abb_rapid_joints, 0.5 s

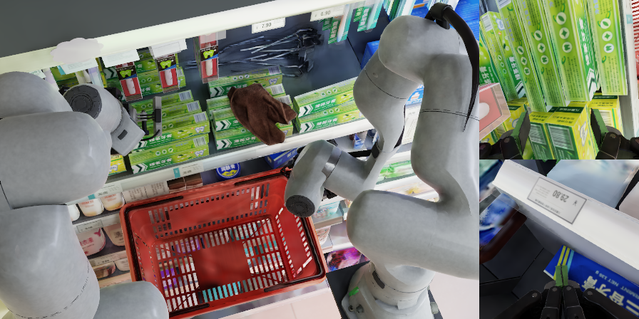R joints 148 -66 -153 -134 -159 97 -63, 490 -332 -161, 73 -46 -51, 8 79 -60, 0. L joints -1 7 -4 -153 33 188 64, 503 170 110, 43 -13 -89, -88 18 -45, 77. Camera -268 113 1250, 47 -14 -87, -28 -96 0
T_ROB_R: MoveAbsJ [147.7,-65.9,-153.5,-133.6,-159.0,97.2,-62.7], vmax, fine, tool0;
T_ROB_R: g_MoveTo 0.0;
T_ROB_L: MoveAbsJ [-0.9,6.7,-3.5,-153.2,33.5,187.5,64.4], vmax, fine, tool0;
T_ROB_L: g_MoveTo 77.1;

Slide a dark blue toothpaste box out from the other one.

T_ROB_R: MoveAbsJ [147.3,-65.1,-152.7,-135.1,-158.9,97.4,-63.9], vmax, fine, tool0;
T_ROB_R: g_MoveTo 15.3;
T_ROB_L: g_MoveTo 77.6;
